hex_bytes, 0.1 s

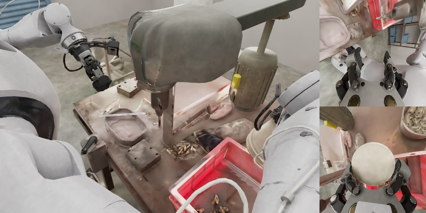R 341 415 389, 35 78 52, 52 30 -80, 112. L -178 393 578, 58 63 -51, 25 -74 -63, 62. Camera 687, 0 64 77, 100 0 0

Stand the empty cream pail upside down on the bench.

8927CA88C76D83C7C02918008008008008008007C8
